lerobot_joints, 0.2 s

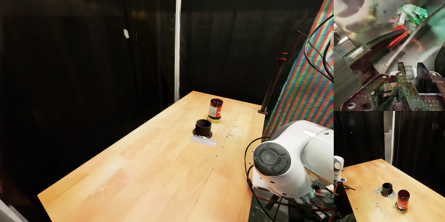R joints 31 26 16 -143 -11 124 8, 161 188 -4, -44 -53 -72, -77 63 0, 25. Camera 350 660 472, 56 -67 -49, -77 -64 -1
{"j1.pos": 30.9, "j2.pos": 26.0, "j3.pos": 16.2, "j4.pos": -142.6, "j5.pos": -10.9, "j6.pos": 123.9, "j7.pos": 7.6, "grip.pos": 28}

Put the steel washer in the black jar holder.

{"j1.pos": 30.3, "j2.pos": 22.3, "j3.pos": 17.8, "j4.pos": -140.8, "j5.pos": -8.3, "j6.pos": 118.7, "j7.pos": 6.0, "grip.pos": 0}
